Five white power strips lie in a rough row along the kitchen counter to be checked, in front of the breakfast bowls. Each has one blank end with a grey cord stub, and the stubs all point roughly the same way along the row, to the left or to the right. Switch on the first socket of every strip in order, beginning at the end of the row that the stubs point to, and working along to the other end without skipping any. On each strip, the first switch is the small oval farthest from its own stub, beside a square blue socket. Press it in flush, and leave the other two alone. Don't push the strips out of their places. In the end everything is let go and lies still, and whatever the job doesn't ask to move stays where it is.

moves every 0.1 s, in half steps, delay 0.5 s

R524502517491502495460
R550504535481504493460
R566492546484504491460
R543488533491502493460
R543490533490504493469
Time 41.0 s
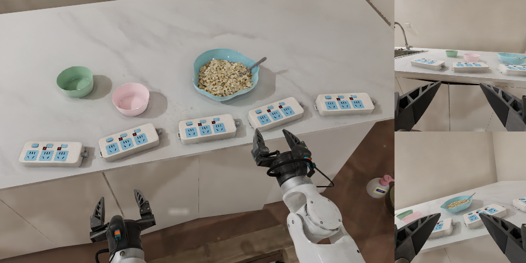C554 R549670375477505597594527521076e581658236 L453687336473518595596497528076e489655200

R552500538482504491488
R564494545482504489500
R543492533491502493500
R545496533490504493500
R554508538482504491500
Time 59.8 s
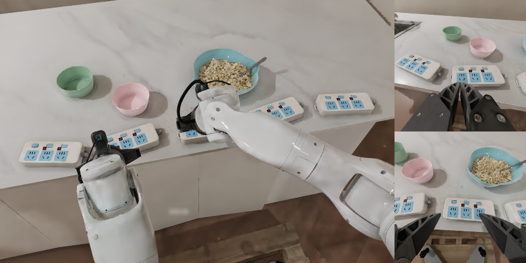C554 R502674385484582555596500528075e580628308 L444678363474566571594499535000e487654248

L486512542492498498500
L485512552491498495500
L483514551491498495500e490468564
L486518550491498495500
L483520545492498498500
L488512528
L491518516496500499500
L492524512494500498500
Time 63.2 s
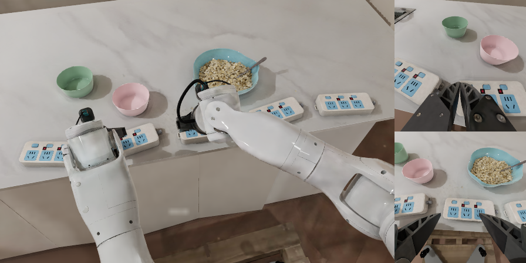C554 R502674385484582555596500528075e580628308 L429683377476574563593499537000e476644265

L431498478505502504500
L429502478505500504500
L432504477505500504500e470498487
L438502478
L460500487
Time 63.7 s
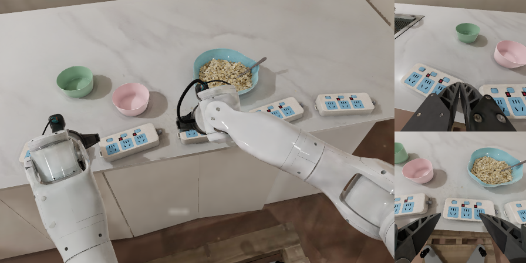C554 R502674385484582555596500528075e580628308 L414682372476571566594499535000e466646261

L467498493504502501500
L468498495506502502500
L464500488
L476500491
L479500494501502502500
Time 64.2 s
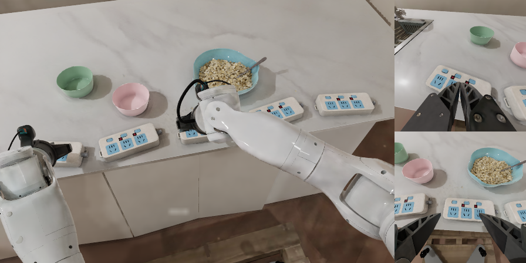C554 R502674385484582555596500528075e580628308 L398683367476568569594499534000e458646257

L482498497
L484498498
L486496498
L484494499504500501500
L485494500
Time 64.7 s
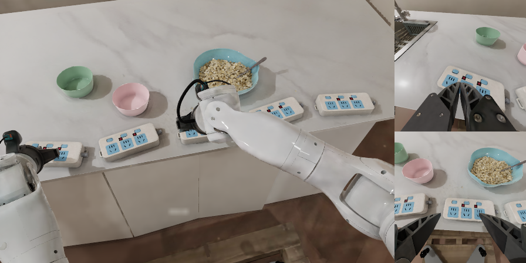C554 R502674385484582555596500528075e580628308 L392683365475567570594499534000e454645256

L492496500
L498496501
L499494502
L499496502
L499496502
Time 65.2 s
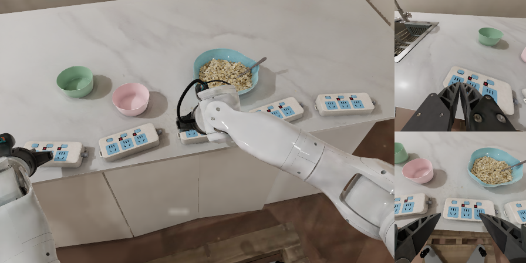C554 R502674385484582555596500528075e580628308 L389684364475566571594499533000e452644256

L499496502
L499496502
hold
L495502517
L490506535
L490510541
L491512539
L495508524
L496510515
L494516515
L496518515
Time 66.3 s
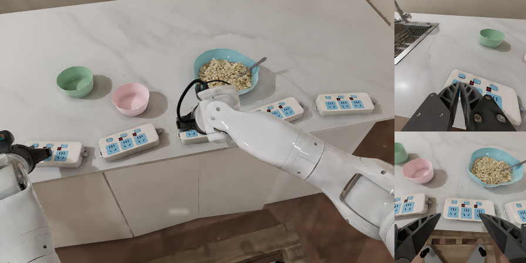C554 R502674385484582555596500528075e580628308 L387685370475565572594499533000e450640260

L499510512
L499510504
L500512500
L499516498
L500516500
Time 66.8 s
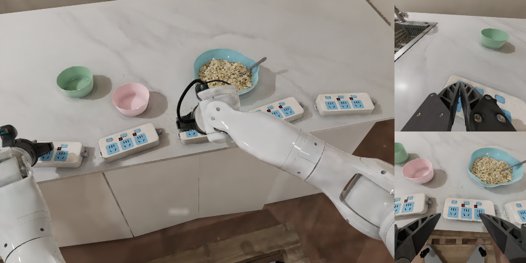C554 R502674385484582555596500528075e580628308 L386689374475565571594499533000e448635265

L501518498
L501514496
L502514494
L502514492
L502514492
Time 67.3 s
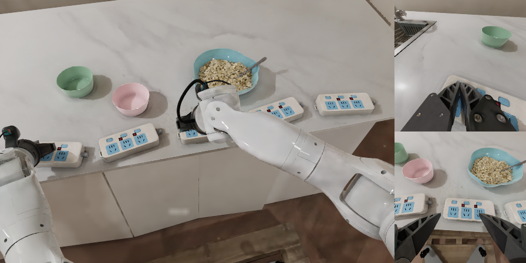C554 R502674385484582555596500528075e580628308 L385691375475565572594499533000e448633266

L502514492
L502514492
L502514492
L502512492
L502488492
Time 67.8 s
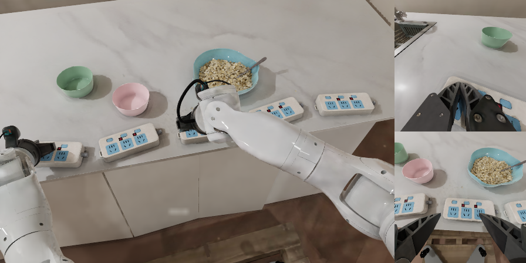C554 R502674385484582555596500528075e580628308 L385691375475565572594499533000e448634265

L502462492
L507428483499502502540
L510404472503502503540
L514408452503500503540
L516418438503500503540
L507450460503500503532
L499478489503500503517
L501492502502502501505
L501492502
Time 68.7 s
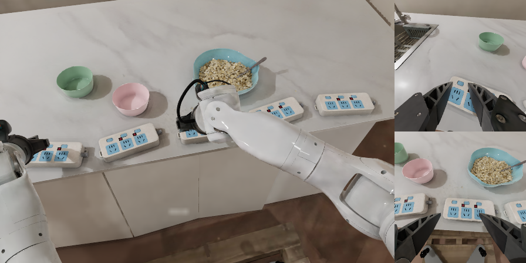C554 R502674385484582555596500528075e580628308 L388676368476567570594499533043e449639260

L499492502
L501494504
L501494504
L499496502
L499496502
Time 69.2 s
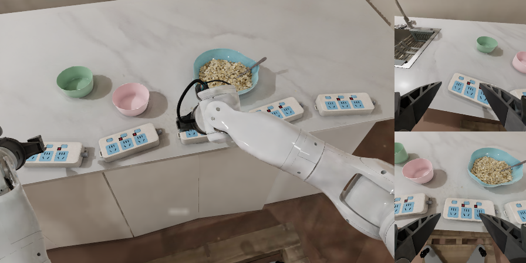C554 R502674385484582555596500528075e580628308 L389671362476566571594499533075e450644254

hold
hold
hold
hold
hold
hold
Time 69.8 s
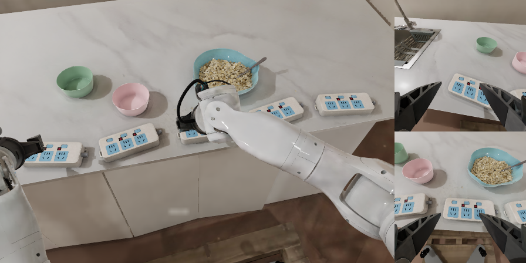C554 R502674385484582555596500528075e580628308 L389670362476566571594500533075e450644254

hold
hold
hold
hold
hold
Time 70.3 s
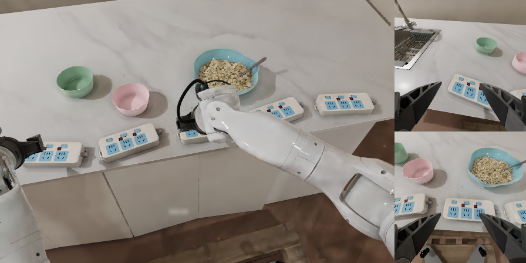C554 R502674385484582555596500528075e580628308 L389670362476566571594500533075e450644254

hold
hold
hold
hold
hold
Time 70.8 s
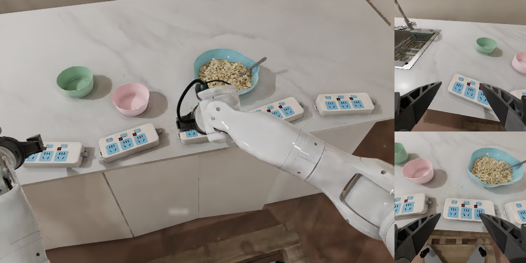C554 R502674385484582555596500528075e580628308 L389670362476566571594500533075e450644254

done
